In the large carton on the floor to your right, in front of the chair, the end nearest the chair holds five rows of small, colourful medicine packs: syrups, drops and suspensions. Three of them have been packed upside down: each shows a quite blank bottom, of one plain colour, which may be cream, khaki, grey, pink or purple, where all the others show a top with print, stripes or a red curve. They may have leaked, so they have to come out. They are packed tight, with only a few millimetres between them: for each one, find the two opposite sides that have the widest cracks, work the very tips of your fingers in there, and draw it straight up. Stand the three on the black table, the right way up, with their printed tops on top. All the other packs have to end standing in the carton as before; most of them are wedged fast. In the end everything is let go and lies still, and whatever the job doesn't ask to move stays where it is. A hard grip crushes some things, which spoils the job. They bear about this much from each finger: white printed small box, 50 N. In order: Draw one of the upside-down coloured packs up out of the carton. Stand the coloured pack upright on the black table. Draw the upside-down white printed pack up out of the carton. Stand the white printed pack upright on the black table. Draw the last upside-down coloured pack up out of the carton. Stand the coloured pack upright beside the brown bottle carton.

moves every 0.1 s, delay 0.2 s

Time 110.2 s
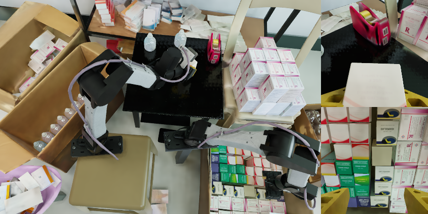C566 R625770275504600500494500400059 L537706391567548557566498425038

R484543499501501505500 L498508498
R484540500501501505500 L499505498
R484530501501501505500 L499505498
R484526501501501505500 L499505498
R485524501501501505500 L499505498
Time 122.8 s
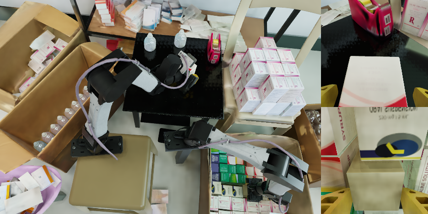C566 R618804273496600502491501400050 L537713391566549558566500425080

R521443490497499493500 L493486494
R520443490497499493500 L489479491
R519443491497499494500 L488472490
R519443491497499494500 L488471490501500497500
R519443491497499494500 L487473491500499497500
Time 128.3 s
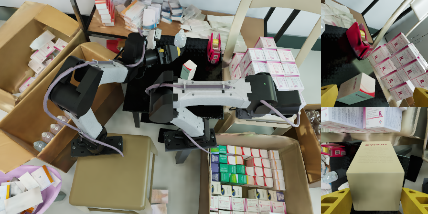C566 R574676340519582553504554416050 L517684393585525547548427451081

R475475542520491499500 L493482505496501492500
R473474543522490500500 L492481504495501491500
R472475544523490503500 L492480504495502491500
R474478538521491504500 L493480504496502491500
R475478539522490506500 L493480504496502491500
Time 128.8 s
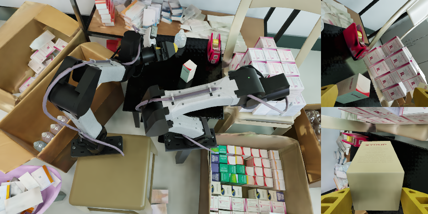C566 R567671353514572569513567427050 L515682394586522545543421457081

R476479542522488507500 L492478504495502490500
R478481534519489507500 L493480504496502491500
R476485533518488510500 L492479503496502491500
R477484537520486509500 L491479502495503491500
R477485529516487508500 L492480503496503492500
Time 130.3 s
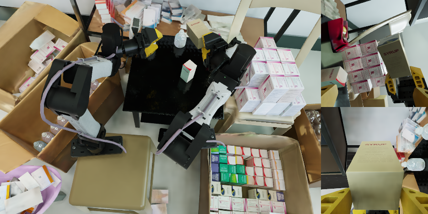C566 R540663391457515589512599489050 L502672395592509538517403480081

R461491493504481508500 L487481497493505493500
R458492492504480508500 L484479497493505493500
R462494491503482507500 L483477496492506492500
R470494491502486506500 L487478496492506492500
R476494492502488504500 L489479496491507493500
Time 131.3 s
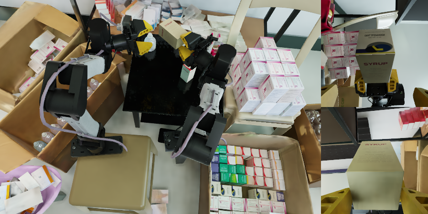C566 R521664390432502573496600493050 L497663393596501528501400499081

R492491495505496498500 L516497515
R492491495505496498500 L515495516
R492491495505496498500 L517494515
R492492495504496498500 L514496514
R492491495505496498500 L509496513
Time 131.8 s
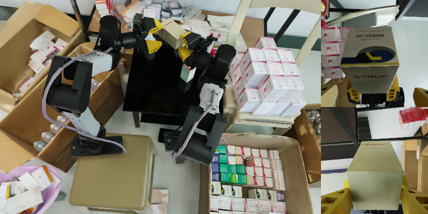C566 R521664390431502573495600493050 L505662394597500525500400501081

R492491495505496498500 L508496512
R492491495505496498500 L509496512
R493492495504496498500 L510496512
R493492495505496498500 L510497512
R493491495505496498500 L509497511
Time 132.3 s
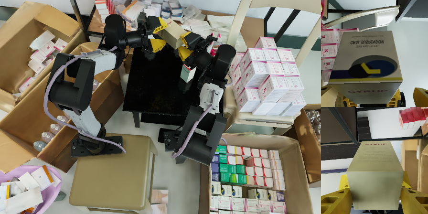C566 R521664390431502573495600493050 L509662396597500526500400501081

R493492495504496498500 L507497510
R493492495504496498500 L505497510
R493491495504496498500 L503497510
R493491495505496498500 L503497509
R493491495505496498500 L503497509
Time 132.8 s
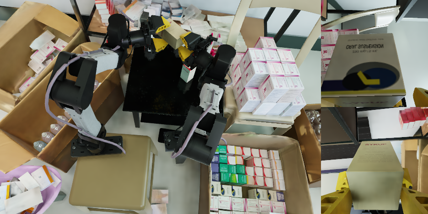C566 R521664390431502573495600493050 L511662396597500526500400501081

R493491495505496498500 L503497509
R493491495504496498500 L503497509
R493491495504496498500 L503497508
R493491495504496498500 L503497508
R493491495505496498500 L502498506
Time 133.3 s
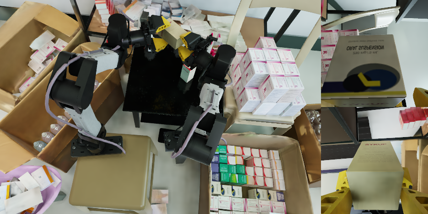C566 R521664390431502573495600493050 L511662397596500526500400501081

R493490495505496498500 L501499506
R493490495505496498500 L501499505
R493491495505496498500 L501499504
R493491495505496497500 L501499503
R493491495505496497500 L501499503
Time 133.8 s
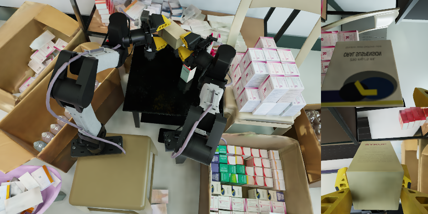C566 R521664390431502573495600493050 L512662398596500527500400501081

R493491495505496498500 L501499503
R493490495506496497500 L501499503
R493490495505496497500 L501499503
R493491495505496498500 L500499502
R493490495505496497500
R493489495506496497500
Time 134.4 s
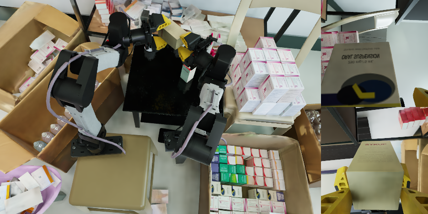C566 R521664390431502573495600492050 L512662399596500527500400501081

R493490495505496497500
R493489495506496497500
R493488495506496497500
R493488495507496497500
R493488495507496497500 L501502502498501501500
R493489495506496497500 L502505503497503502500
R493490495505496497500 L503506503497504502500
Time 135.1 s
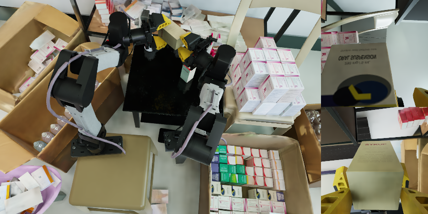C566 R521664390431502573495600492050 L512662399596500527500400501081

R493490495505496497500 L503507502498505502500
R493489495506496497500 L503505500499505502500
R493488495507496497500 L502505499500506503500
R493488495506496497500 L502504499500506503500
R493489495506496497500 L501502498502505501500
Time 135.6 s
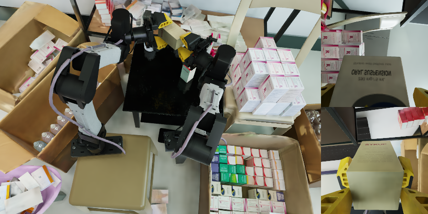C566 R521664390431502573495599492050 L513664401597505525503400509081

R493490495506496497500 L500500497503504500500
R493489495506496497500 L499500496503503500500
R493489495506496497500 L499499496503503500500
R493489495506496497500 L499499497503502500500
R493489495506496497500 L499499497503502500500
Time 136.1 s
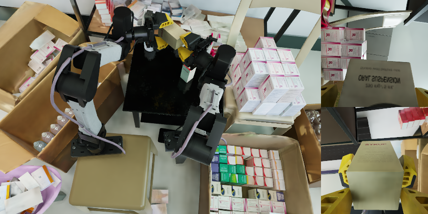C566 R521664390431502573495600492050 L514665402597507522504401511081

R493489495506496497500 L499499497503502500500
R493490496506496497500 L499499497503502500500
R495490497505497497500 L499499497503502500500
R497492498504498498500 L499499497503502500500
R498493499503499498500 L499499497502502500500
R499493499503499498500 L499500498
R499493499503500498500
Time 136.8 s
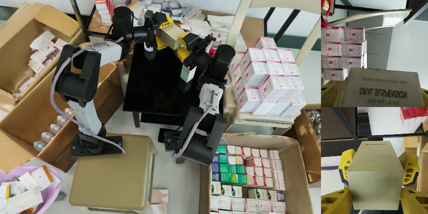C566 R519663389429501570496600494050 L514665401598506521505401509081

R499493500503500499500
R500492500503500499500
R500494500
R500494500
R500494500
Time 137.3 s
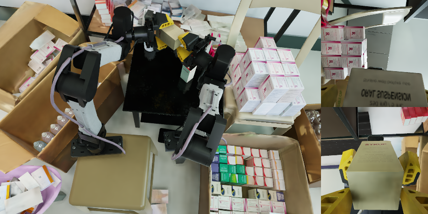C566 R519663389429501570497600495050 L514665401598506520505400508081

R500494500
R500494500
R500494500
R500495501
R500495501
R500496501
R500496501
R500496501 L500498500500500500495
R500496501 L500496500500500500495
R500496501 L500495500500500500492
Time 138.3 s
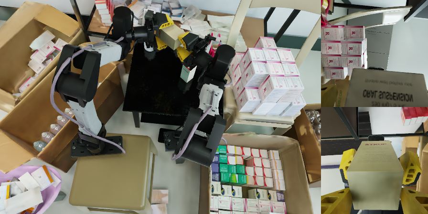C566 R519663389429501570497600495050 L514665401598506520505400508080

R500496501 L500493500500500500492
R500496501 L500492500501500500492
R500496501 L500492500502500500492
R500496501 L500493500501500500492
R500496501 L500494499501500500492
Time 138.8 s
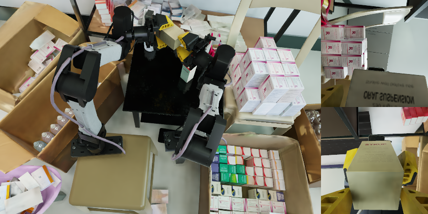C566 R519662389429501570497600496050 L514665401598507520505400508065

R500496501 L500495499500500500492
R500496501 L500496499500500500492
R500496501 L499497499499500500492
R500496501 L499499499499499500492
R500496501 L499500498499499500492
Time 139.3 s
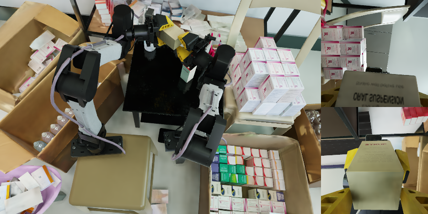C566 R519663389429501570497600495050 L514663401598506519505400507051

R500496501 L499500498499499500492
R500497500 L499500498498499500493
R500497500 L499501498498499500494
R501498500 L499502498498499501495
R501497500 L499502498498499501495
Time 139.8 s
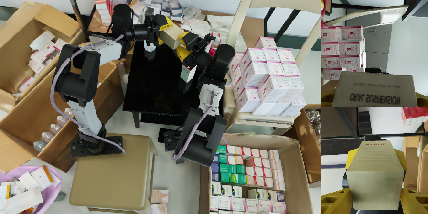C566 R519662389429501570497600495050 L514663401598505519504400506046

R501498500 L499502499498499501506
R501497501 L499502499
R501497501 L499502499
R501498500 L498502499
R501498500 L498502499
R501498500 L499502499
R501498500 L499502498
R501498500 L499502499
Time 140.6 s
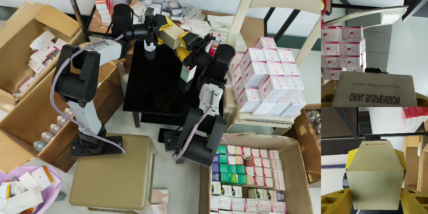C566 R518662389429501570496600495050 L514663401598506520505400506045

R501498500 L499502499
R501498500 L499502499
R501498500 L499502499
R501498500 L499502499
R501498501 L499502499
L499502499
L500503499
L500503499
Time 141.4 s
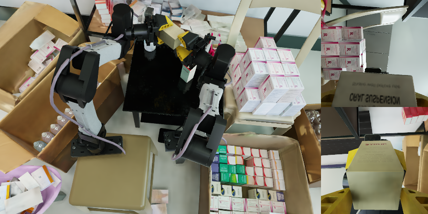C566 R518662389428501570496600495050 L514662401598506520505400506045

R501500500501501499514 L500504499
R501500500501500499507 L499504499
L500503499
R501504501 L500502499
R501504501 L500503499
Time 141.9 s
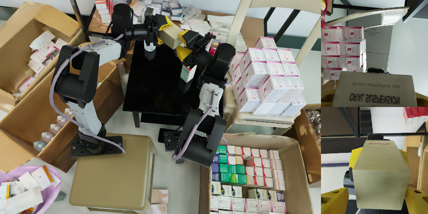C566 R518661389428500569497600497060 L514663401598507520505400507045

R501503501 L500503499
R501504501 L500503499
R509503497498502501500 L500503499
R516503493497504502500 L500503499
R525502490495507503500 L500503499
R532502490493509504500 L499503500
R537501494491513506500 L501504501503499501500
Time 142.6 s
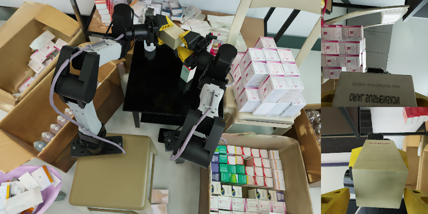C566 R520661387428500570497600496058 L515663400598506519505400508046

R534509495487513509500 L506501500506498502500
R533514497484515511500 L512502497511497505500
R534513498483516512500 L518503494514497507500
R535512498484518511500 L523499490519498508500
R536513498484520511500 L522494489522498508500
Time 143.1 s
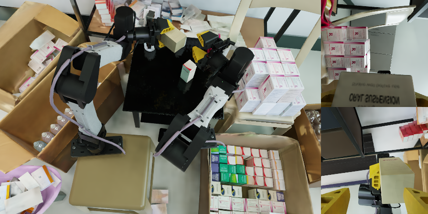C566 R536657385445505584488598486058 L517668399597512521511401506046

R535516496484521511500 L519492489523497509500
R534517495484521511500 L518491489524497509500
R532519491483522512500 L517490489524497509500
R531519488482522513500 L516492489523498509500
R529519485482521513500 L514493489522498509500
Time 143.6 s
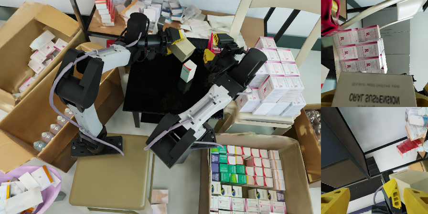C566 R547657384464515592473593474058 L525672394595520523524404488046

R527519483483521512500 L513493489522499510500
R522521480483520512500 L512492488522500510500
R519522477482520513500 L511491488523500510500
R515522475482520514500 L510491488523501509500
R513521474482520514500 L509492488522501510500
